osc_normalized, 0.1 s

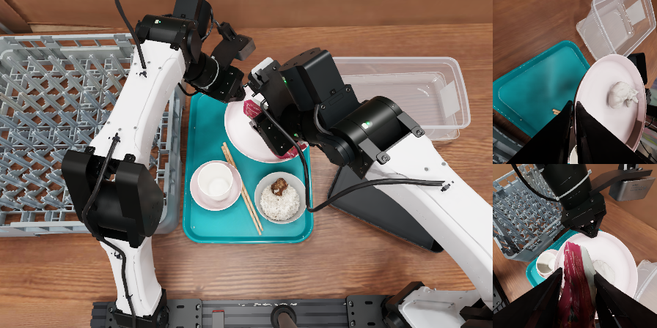R 339 17 251, 45 48 -75, 69 -72 -5, 34. L 439 60 174, 8 -54 -84, -60 -70 39, 5. Camera 65 39 788, 33 2 -94, -2 -100 -2

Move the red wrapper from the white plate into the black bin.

[-0.005, -0.014, -0.005, -0.003, 0.004, -0.007, 0.31, 0.000, 0.002, 0.001, 0.000, -0.005, -0.002, 1.00]
